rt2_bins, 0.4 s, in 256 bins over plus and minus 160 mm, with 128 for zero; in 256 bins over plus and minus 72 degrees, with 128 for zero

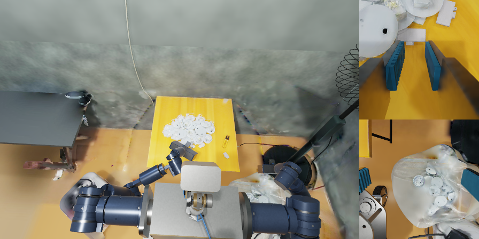R 310 -426 140, 32 1 -95, 2 -100 0, 92. L 478 13 47, 55 -33 -77, -51 -86 0, 21. Camera -151 49 1312, 56 3 -83, 5 -100 0

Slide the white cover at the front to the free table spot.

0 128 128 128 128 128 128 1 141 112 125 128 128 127 237
